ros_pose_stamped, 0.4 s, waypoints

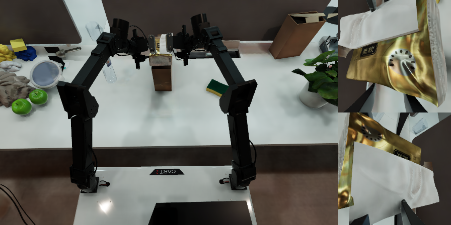R 542 -49 231, 43 63 -65, 82 3 57, 35. L 539 69 221, 48 -58 -66, -83 -4 -56, 35. Camera -156 -20 835, 51 -1 -86, -2 -100 0
right_pose: {position: {x: 0.5425, y: -0.0489, z: 0.2310}, orientation: {x: -0.559, y: -0.716, z: -0.417, w: 0.027}}
right_gripper: {position: 0.0348}
left_pose: {position: {x: 0.5385, y: 0.0689, z: 0.2214}, orientation: {x: 0.594, y: -0.692, z: 0.410, w: 0.008}}
left_gripper: {position: 0.0347}

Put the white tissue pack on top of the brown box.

right_pose: {position: {x: 0.5413, y: -0.0401, z: 0.2183}, orientation: {x: -0.547, y: -0.722, z: -0.421, w: 0.046}}
right_gripper: {position: 0.0344}
left_pose: {position: {x: 0.5382, y: 0.0559, z: 0.2131}, orientation: {x: 0.578, y: -0.698, z: 0.423, w: 0.029}}
left_gripper: {position: 0.0348}
